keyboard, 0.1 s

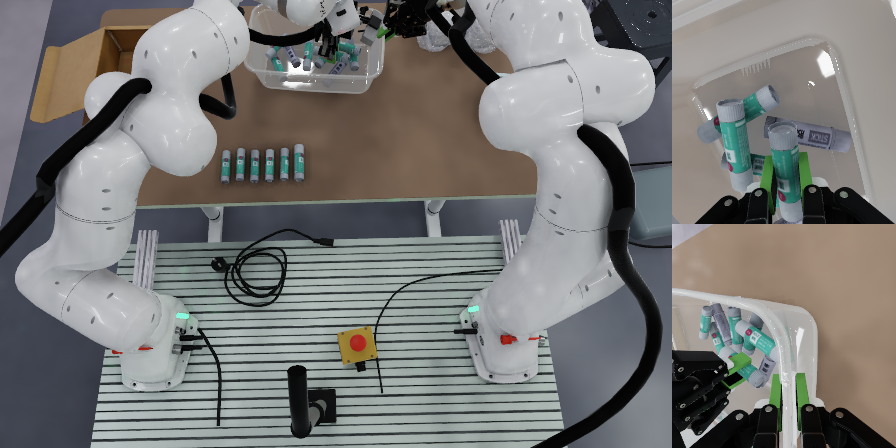R 121 909 830, -64 77 4, 77 64 -5, 15. L -8 944 798, 2 100 6, -29 6 -95, 23. Camera 1006, 0 94 34, 100 0 0

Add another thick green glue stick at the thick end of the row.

R> x15 L> a2 r25 s15 i1 e3 x23
